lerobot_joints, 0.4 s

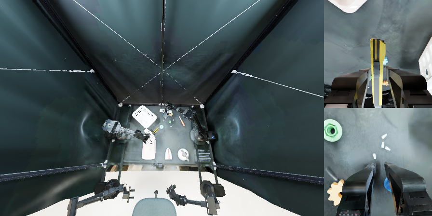R joints -40 40 -19 18 78 -126, 251 -52 33, -34 7 -94, 14 99 3, 13. L joints -13 2 33 43 44 92, 18 73 107, 41 -40 -82, 70 71 0, 20. Camera -241 1 1259, 45 -1 -89, 1 -100 2
{"right_j1.pos": -39.6, "right_j2.pos": 40.1, "right_j3.pos": -18.6, "right_j4.pos": 18.3, "right_j5.pos": 78.1, "right_j6.pos": -126.2, "right_grip.pos": 20, "left_j1.pos": -12.5, "left_j2.pos": 1.6, "left_j3.pos": 33.4, "left_j4.pos": 42.8, "left_j5.pos": 43.7, "left_j6.pos": 92.2, "left_grip.pos": 32}

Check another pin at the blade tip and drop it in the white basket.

{"right_j1.pos": -39.7, "right_j2.pos": 40.0, "right_j3.pos": -17.6, "right_j4.pos": 18.6, "right_j5.pos": 78.8, "right_j6.pos": -126.1, "right_grip.pos": 20, "left_j1.pos": -12.5, "left_j2.pos": 1.6, "left_j3.pos": 33.4, "left_j4.pos": 42.8, "left_j5.pos": 43.7, "left_j6.pos": 92.2, "left_grip.pos": 0}
